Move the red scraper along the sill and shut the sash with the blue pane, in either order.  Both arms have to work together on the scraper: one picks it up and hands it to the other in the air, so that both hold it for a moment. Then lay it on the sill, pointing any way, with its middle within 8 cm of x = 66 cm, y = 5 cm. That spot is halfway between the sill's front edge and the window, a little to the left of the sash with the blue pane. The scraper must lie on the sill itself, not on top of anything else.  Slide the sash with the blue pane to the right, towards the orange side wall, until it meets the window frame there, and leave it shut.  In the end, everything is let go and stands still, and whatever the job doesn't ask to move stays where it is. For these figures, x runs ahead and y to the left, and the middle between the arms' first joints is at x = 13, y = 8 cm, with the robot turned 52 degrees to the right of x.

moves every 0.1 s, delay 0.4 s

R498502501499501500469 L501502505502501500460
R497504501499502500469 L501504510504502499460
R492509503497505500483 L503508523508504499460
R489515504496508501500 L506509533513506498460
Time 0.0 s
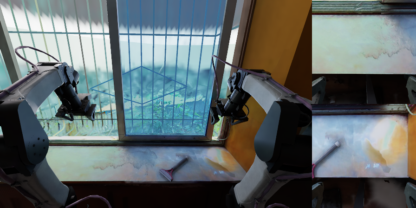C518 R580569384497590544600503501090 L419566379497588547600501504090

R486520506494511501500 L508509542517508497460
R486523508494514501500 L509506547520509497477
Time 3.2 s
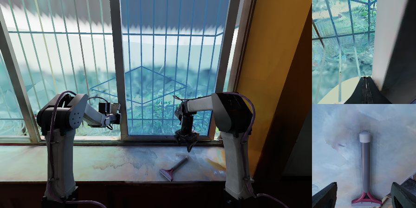C518 R544617399500600502563502423059 L441593450515531594599502483000

R500514492496500499500 L571487499505518496500
R499513494496500499500 L564487499505518497500
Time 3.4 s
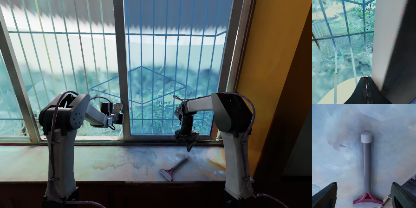C518 R543617399499600503563503422059 L445593450517531594598502482000

R499514494496500499500 L564486499505520496500
R500516493496500499500 L556486498505521496500
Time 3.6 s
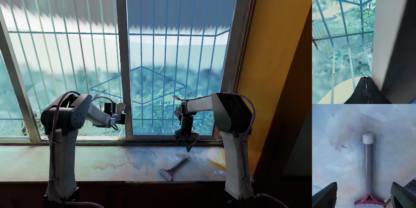C518 R543618399499600503563503422059 L450593450516531594598502482000

R500517492496500499500 L548486496505521496500
R500515492496500499500 L535486494505522496500
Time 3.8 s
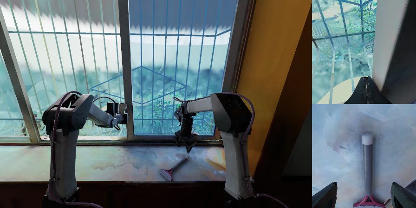C518 R543619400499600503563503422059 L450593450514531594599502485000

R499512494496500499500 L521487492505522496500
R500510494496500499500 L510486490505521497500
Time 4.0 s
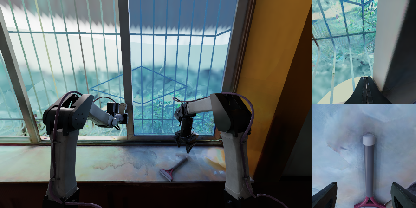C518 R543621400499600503563503422059 L450593450513531594599502486000

R500509493496500499500 L498486488505517498500
R500507492496500499500 L497478483503515500500
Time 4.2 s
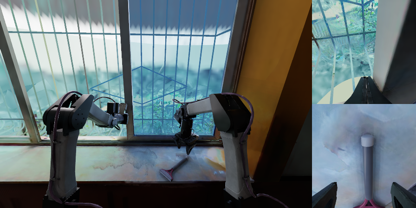C518 R543622399499600503563503422059 L450593450514531594599502484000

R500507492496500499500 L500470480502514501500
R500507492496500499500 L503466480501513501500
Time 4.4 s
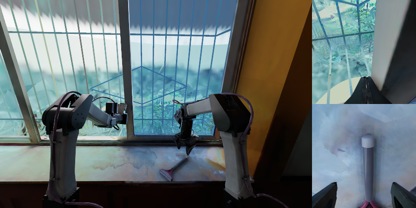C518 R543623400499600503563503422059 L451594449523530593597499476000

R500507492496500499500 L505471481500512501500
R500506492496500499500 L504482487499509501500
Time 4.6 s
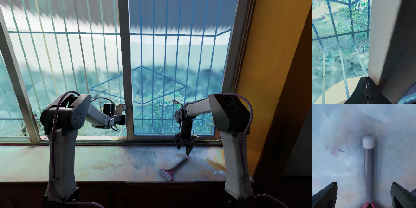C518 R543623400499600503563503422059 L450594447529531591595498470000

R500504494497500499500 L502486490499507501500
R501502495 L502484492500506501500
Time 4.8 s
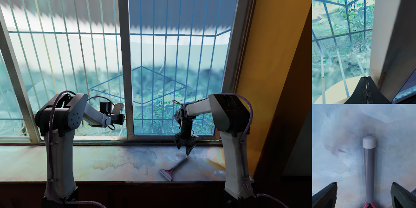C518 R543623400499600503563503422059 L449591445533530590594499466000

R501500496 L501478492501505501500
R502500497 L500473492503505501500
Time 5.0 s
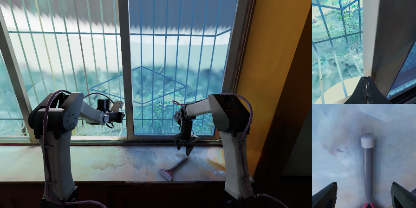C518 R543624399499600502563502422059 L450588442538531587592498461000

R501499498 L500471493503505501500
L500473493503505501500
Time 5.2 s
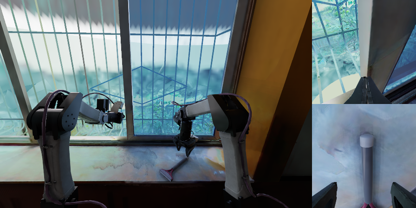C518 R543625399499600501563501422059 L450589441539534586591498460000

L500476495503505501500
L501479496503504501500
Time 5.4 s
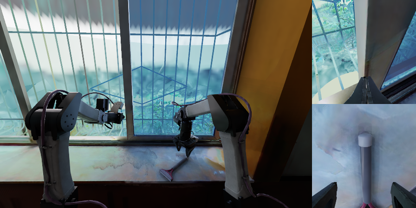C518 R543625398500600500563500422059 L450588439541536584591497458000

L500481498503503501500
L500481499504502501500
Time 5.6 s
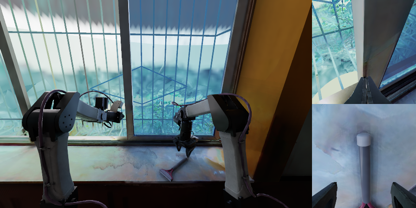C518 R543625398500600500563500422059 L450586438542536584590497456000

L500480500505502500500
L500479500505502500500
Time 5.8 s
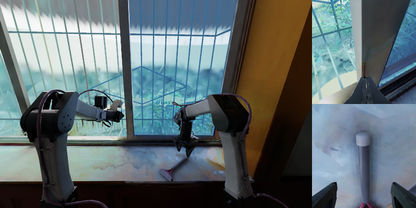C518 R543625398500600500563500422059 L450586438543537583589497455000

L500480501505502500500
L500486501504501500500
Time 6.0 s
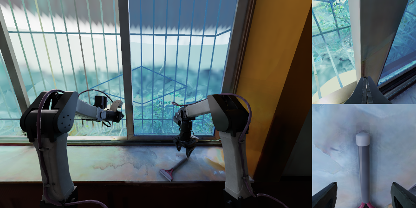C518 R543625398500600500563500422059 L450586437543537582589497455000

L500495500
L500502500
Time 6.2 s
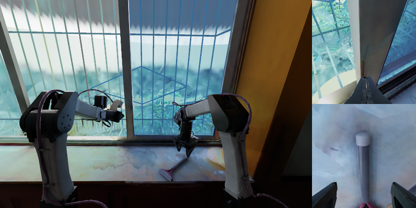C518 R543625398500600500563500422059 L450585437543537582589497454000

L500504500
L500504500
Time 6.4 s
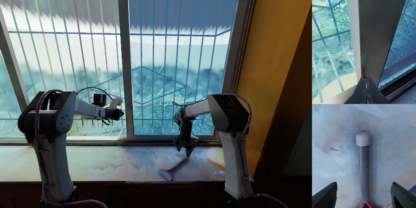C518 R543625398500600500563500422059 L450580437544534583588499453000

L500504500
L500504500
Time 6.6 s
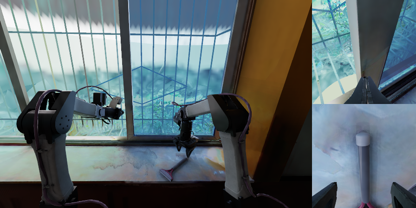C518 R543625398500600500563500422059 L450580437544533583588499453000

L500504500
L500504500
L500504500
L500504500
L500504500
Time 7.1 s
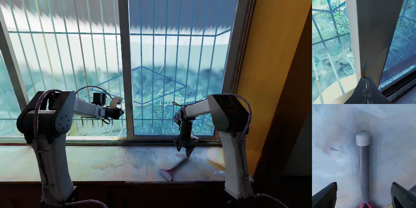C518 R543625398500600500563500422059 L450580437544533583588500453000

L500504500
L500503500
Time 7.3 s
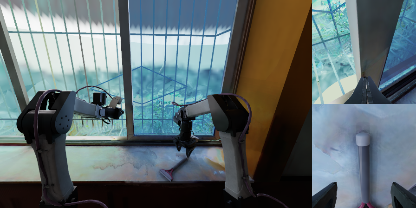C518 R543625398500600500563500422059 L450580437544533583588500453000

L499502500
L500501501
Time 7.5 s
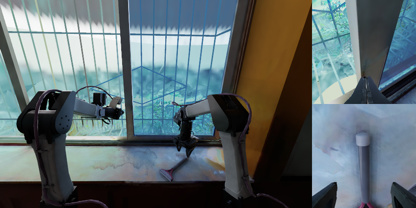C518 R543625398500600500563500422059 L450580437544533583588500453000

hold
R501504502 L501503497499500500540
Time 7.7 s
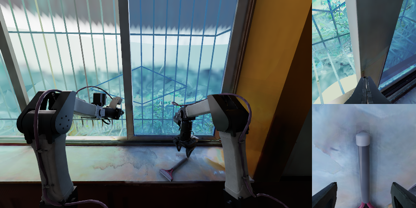C518 R543625398500600500563500422059 L450581437544533583588499453000

R502509502 L502504493498500501540
R504520504500499500500 L506507483496500502540
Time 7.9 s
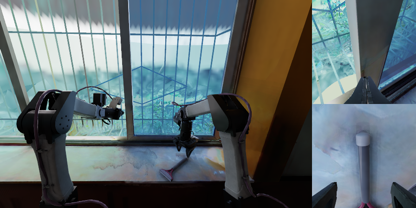C518 R543625398500600500563500422059 L450581437544533583588499453000

R506531506 L510507474496501503520
R507539507500497500500 L512505466495501504512
R508543509500497500500 L515503464496502504500
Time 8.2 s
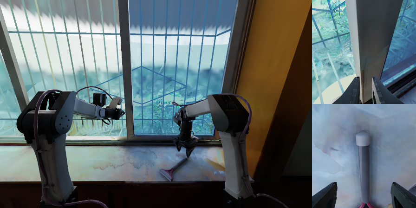C518 R543625398500600500563500422059 L450582437544534583588499453039

R508535510 L514505464495502504500
R505527511502497501500 L513509463494502505500
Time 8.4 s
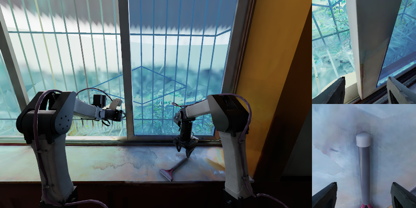C518 R543628398500600500563500423059 L450584434543537582589498454056

R503516509502498501500 L513512463493501505500
R502511506 L513513462493501505500
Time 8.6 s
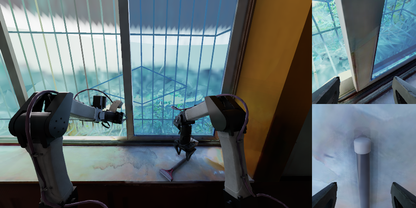C518 R544634398500600498564498423059 L453585429544539581588499453058

R503509503 L513513462493501505500
R503509501 L511513462493501505500
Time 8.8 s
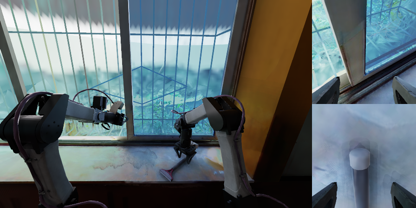C518 R545638399500600499565499424059 L455586423544541580588499452058

R503509500499499500460 L511513463492501505500
R503509500499499500460 L511514462492501505500
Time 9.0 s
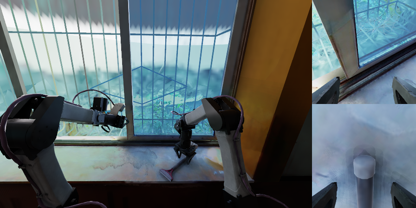C518 R545639400500600500565500424059 L456587419544544579587499451058

R503507499499499500460 L511515462492501505500
R502504500499499500480 L510516461492500505500
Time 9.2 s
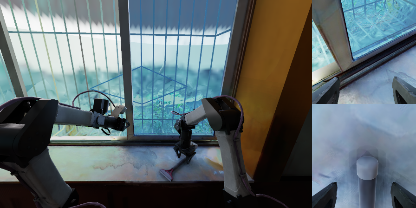C518 R545639400500600501565501424059 L459589413544546577587500451058

R502503498499500499484 L510516462491500505500
R502503498499500499484 L509515462491499504500
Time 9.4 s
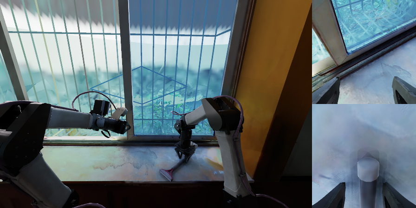C518 R545639400500600501565501424030 L461590408544549575586500450058

R502498498499501499484 L509516462491499504500
R502493498 L508518462491499504500
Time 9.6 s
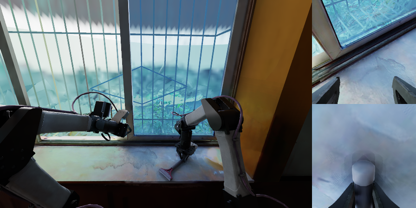C518 R545640401499600501566501425017 L463592402544552573586501448058

R500481498 L508518462490499505500
R498469498499500499490 L507518462490498505500
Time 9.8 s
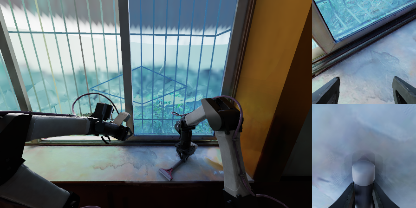C518 R545640401499600501566501425017 L466593395543556571585502447058

R485464498499498500490 L506517462491498505500
R472461501501496500490 L505518462491497505500
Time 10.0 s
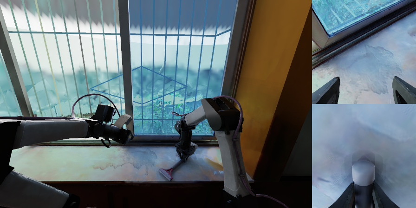C518 R545640401499600501566501425017 L468595389543558569584502446058

R461464501502495501490 L503518464491497505500
R454469497502495501490 L503518466491497505500
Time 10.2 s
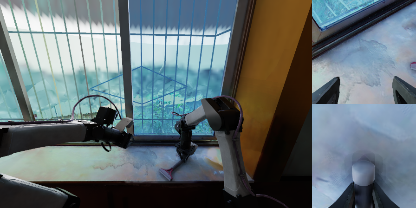C518 R546639399500600498566499425017 L471597384543561566583501444058

R454474496501496501490 L501517475492496505500
R456478495500496500490 L499517484493496504500
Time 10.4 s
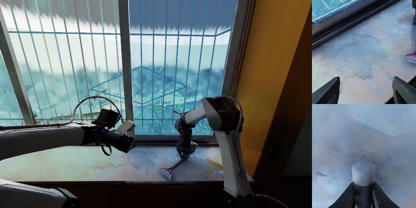C518 R545637400500600498567498425017 L473598379543563564582501443058

R456480496500497500490 L498516494495495503500
R455480495500497500490 L498516500496496503500
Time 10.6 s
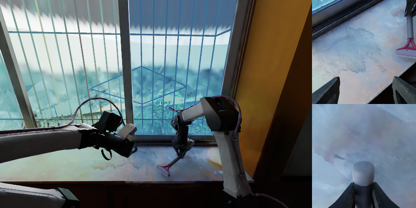C518 R536632401500600500571500429017 L475600372543567561582501442058

R455479495500497500490 L500515503498497502500
R456479495500496500490 L502511506
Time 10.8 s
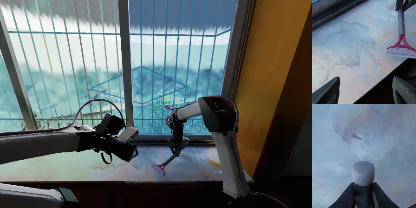C518 R530630400500600500573500432017 L476602369542569560582501442058

R457479494500496500490 L504509508
R460480493500497500490 L505507508
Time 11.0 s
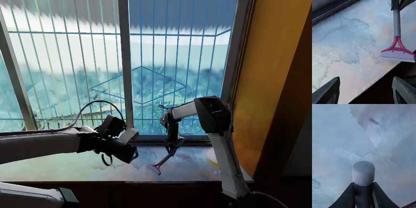C518 R523629400500600500575500434017 L476605369539571559583500444058

R471482493 L504504507
R476483494499499500490 L502502505
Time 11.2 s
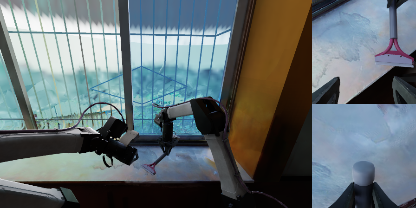C518 R515627400500600500577500437017 L476607370538572558583501445058

R480483494499499500490 L501501504
R479483495 L501502502
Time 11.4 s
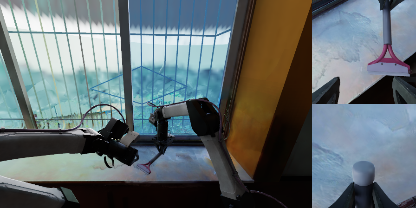C518 R509626400500600500580500439017 L477608371538572558583501445058

R479484493500499500490 L500504501
R481484492 L500504501
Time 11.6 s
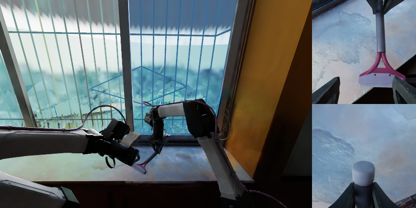C518 R505625399500600500580500441017 L478609372538571559583501445058

R484485493500499500490 L499504501
R487486494 L499503500
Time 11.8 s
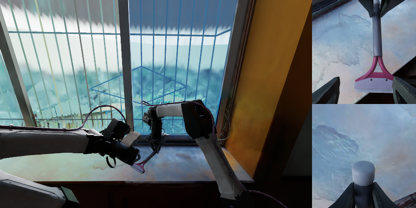C518 R503624400500600500581500441017 L478609372539571559583501445058

R488486495 L499502500
R487486495501499501490 L499502499
